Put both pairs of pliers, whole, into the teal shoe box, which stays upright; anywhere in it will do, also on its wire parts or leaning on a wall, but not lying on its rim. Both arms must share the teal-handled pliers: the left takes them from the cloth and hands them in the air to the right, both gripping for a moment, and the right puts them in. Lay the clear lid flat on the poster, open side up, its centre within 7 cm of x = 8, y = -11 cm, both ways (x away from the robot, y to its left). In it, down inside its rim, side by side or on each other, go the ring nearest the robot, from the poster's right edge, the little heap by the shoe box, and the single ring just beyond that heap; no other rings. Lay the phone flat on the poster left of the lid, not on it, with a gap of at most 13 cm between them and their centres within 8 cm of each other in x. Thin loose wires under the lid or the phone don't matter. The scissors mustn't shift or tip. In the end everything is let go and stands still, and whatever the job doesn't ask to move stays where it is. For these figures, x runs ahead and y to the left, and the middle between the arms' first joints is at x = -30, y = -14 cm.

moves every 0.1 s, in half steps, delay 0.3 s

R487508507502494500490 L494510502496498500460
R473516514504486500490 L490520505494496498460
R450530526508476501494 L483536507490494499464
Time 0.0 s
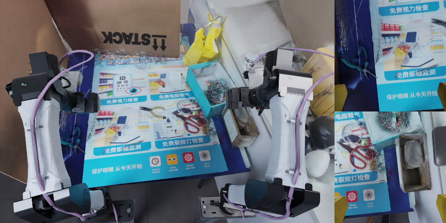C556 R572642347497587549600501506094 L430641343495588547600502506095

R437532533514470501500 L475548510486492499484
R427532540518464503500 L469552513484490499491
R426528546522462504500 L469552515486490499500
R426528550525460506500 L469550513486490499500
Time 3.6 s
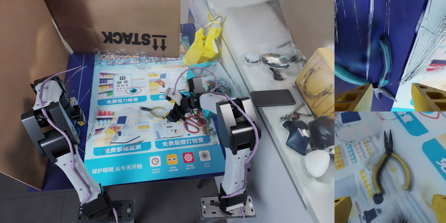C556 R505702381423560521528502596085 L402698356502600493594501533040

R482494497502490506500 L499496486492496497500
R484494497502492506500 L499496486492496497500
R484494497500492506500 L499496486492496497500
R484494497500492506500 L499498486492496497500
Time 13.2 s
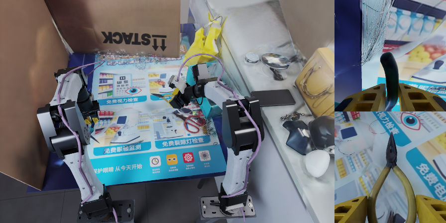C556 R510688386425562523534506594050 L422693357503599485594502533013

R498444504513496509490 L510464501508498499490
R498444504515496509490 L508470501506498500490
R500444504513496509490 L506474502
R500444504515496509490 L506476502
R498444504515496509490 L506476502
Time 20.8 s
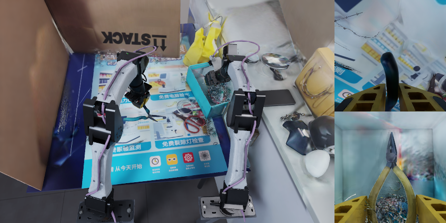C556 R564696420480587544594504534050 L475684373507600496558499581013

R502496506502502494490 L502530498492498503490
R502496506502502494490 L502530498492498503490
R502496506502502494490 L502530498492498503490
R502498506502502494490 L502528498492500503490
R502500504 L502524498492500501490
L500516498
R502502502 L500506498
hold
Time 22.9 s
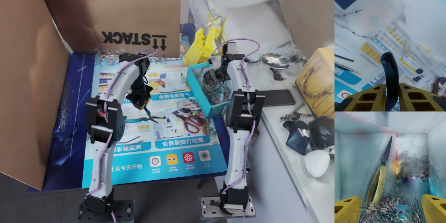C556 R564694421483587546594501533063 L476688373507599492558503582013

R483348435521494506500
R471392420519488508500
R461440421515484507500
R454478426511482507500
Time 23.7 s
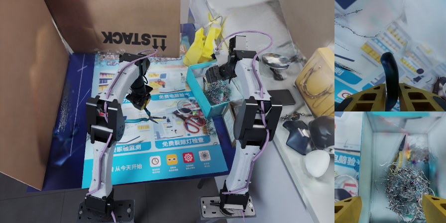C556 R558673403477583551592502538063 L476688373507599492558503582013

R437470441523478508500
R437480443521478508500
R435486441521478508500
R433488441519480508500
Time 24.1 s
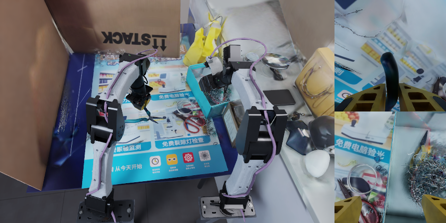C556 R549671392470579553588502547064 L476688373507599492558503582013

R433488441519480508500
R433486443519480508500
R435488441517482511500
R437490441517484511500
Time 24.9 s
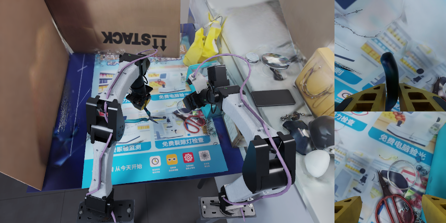C556 R529672372455571554577500563064 L476688373507599492558503582013

R433496447513484513500
R430498454513486513500
R430502456513486513500
R435502463513490513500
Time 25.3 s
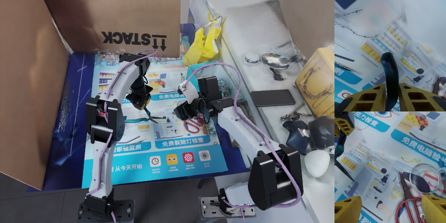C556 R518673363447567552571501571064 L476688373507599492558503582013

R446500474513492513500
R457496485513496511500
R473492494511500509500
R480494496509500507500
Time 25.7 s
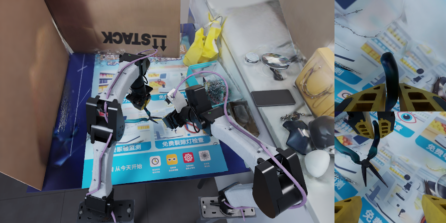C556 R506675356439563548563502577064 L476688373507599492558503582013

R482502495506500505500
R481508493506500505500
R483512493504498504500
R488514495
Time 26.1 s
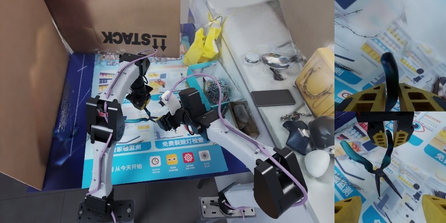C556 R501673355436559549562501579064 L476688373507599492558503582013

R488514497
R488512495502500504500
R488512495
R494510497
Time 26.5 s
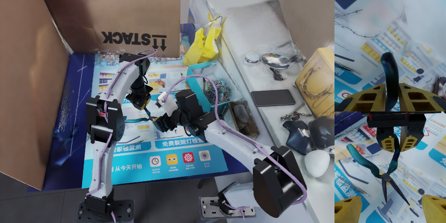C556 R498674354435558549560501580064 L476688373507599492558503582013

R500512498
R504512498
R506512498
R506514498
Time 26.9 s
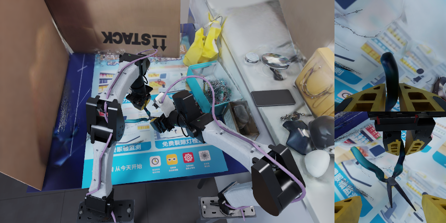C556 R495674353433556549559501580064 L476688373507599492558503582013

R506514498
R506512498
R506512498
R506514498
R506514498
R506514498
R506514498
R506514498
R506510498
hold
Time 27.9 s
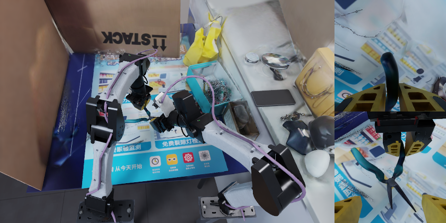C556 R495674353433556549560501580064 L476688373507599492558503582013

R500496502
R500494502
R500496500
hold
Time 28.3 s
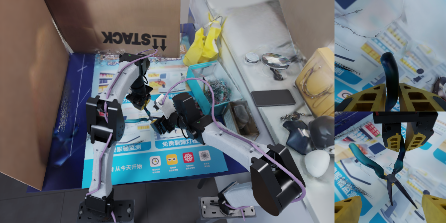C556 R496676353434557549560501580064 L476688373507599492558503582013

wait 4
R490508505502500500507
R481520510502502500507
R469534519
R468544523500504500500
R472538522
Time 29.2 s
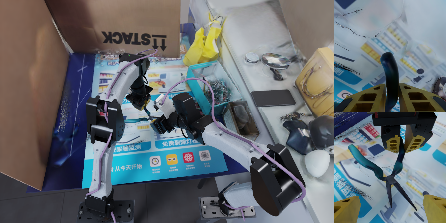C556 R495676354434556550560500580070 L476688373507599492558503582013

R481520518
R487514515504504502500
R491516513
R493522509
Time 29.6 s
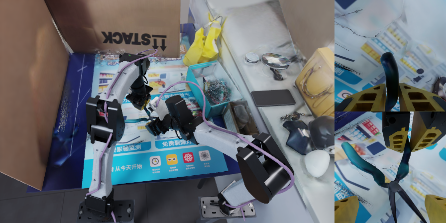C556 R490683356435557550561501579070 L476688373507599492558503582013

R495526506
R495522506
R495520506
R495520506
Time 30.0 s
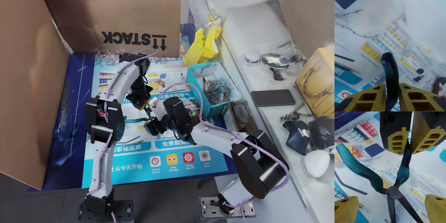C556 R489686357435556551562500579070 L476688373507599492558503582013

R496520504
R496514502
R498508502
R498506502
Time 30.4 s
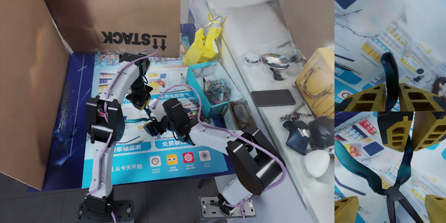C556 R489688357435556551562500579070 L476688373507599492558503582013

R498506502
R500508502
R500508500
R500508500
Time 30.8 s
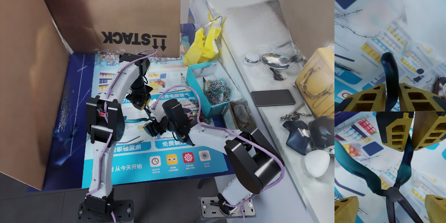C556 R488688358435555552562499578070 L476688373507599492558503582013

R500508500
R500508500
R500508500
R500508500
R500506500
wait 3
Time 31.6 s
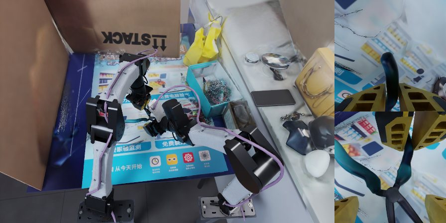C556 R488689358435556552562499578070 L476688373507599492558503582013

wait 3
R500502500498500500460
R500502500498500500460
R500504498498500500460 L502500504
R498502496498498500469 L504498506
R498498496498498500478 L502498506
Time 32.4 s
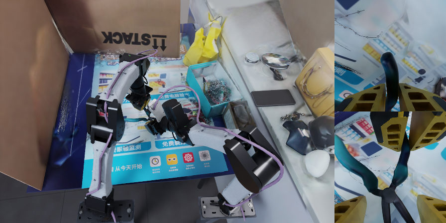C556 R488689358436556553563499578031 L475688372505599491558504581013

R502498500500500500487
R502498502500502500487
R502498502500502500487 L502498504
hold
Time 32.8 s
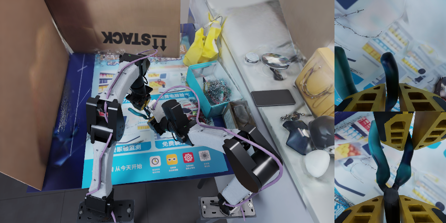C556 R488690358435556551562500578014 L476688372506599491558504581013

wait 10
L502498502502498500516
L502498502502498500516
L500500502502500500514
R496490502
R494486504506496503490
R492486505506496503490
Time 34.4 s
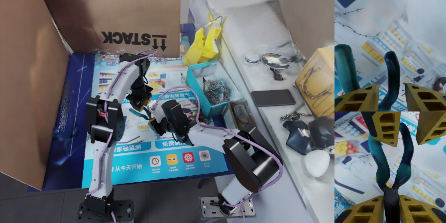C556 R489691357437559551564501577014 L476688372507599491556503583027

R492484505506496503490 L494494500507504507500
R492484505506496503490 L492490501509506513500
R492484505506496503490 L490480499516506523500
R492484505506496503490 L486472495521508530500
R508476503506496503490 L482462495525508534500
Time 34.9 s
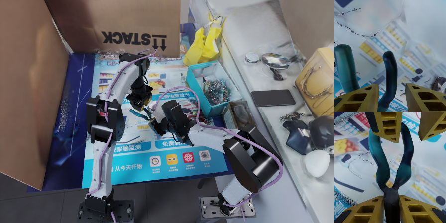C556 R489691357437559551564501577014 L476688373507600493557502582027

R522468500506496503490 L478450500529508536500
R546458500504496504490 L470450502531506538500
R564446499504496504490 L466454503531506540500
R573446510504502502490 L464460503531506540500
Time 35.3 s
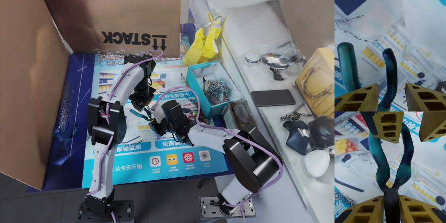C556 R490691357437559551563501577014 L476686373494600500560503580027

R572454516502506500490 L462460507531506540500
R567462531502508498490 L460466507531510538500
R564468541500510498490 L463468509531516534500
R565462555502514498490 L458470507529522534500
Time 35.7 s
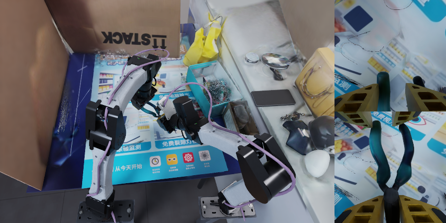C556 R501685359439558554567501574014 L474681372479597513562503578027

R557452560504514500490 L463466513531526530500
R553454558504512498490 L467466517532530527500
R555464556500512498490 L469466519532534527500
R559472555498514496490 L472468520532536525500
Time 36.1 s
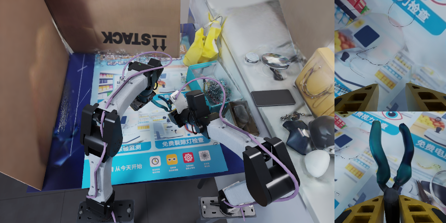C556 R513682366446560559574502567014 L470680372468592524568504574027

R561476555496514496490 L472470522534536525500
R561474555498514496490 L472470522534536521500
R561470557498514498490 L470470525534534519500
R561470557498514498490 L470468527532534517500
